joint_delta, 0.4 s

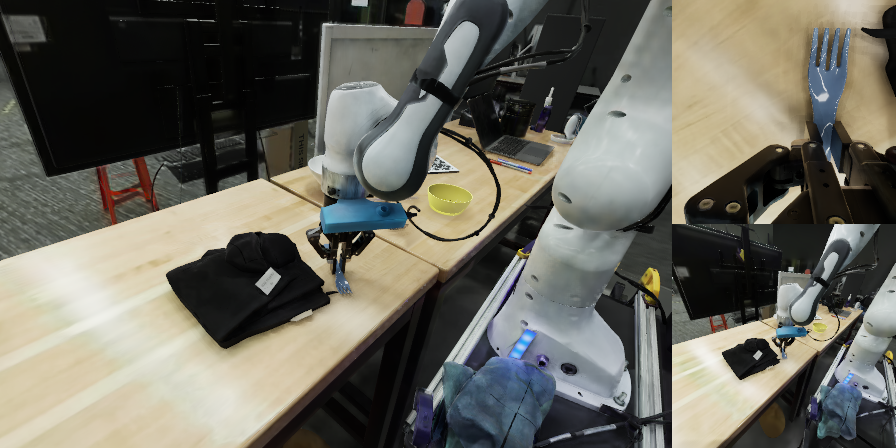R joints -7 -3 26 -161 3 159 55, 353 115 17, -1 1 -100, 64 77 0, 15. Camera 42 587 458, 48 -70 -52, -80 -60 7

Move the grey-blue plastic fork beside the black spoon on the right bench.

R522365482489580387423485
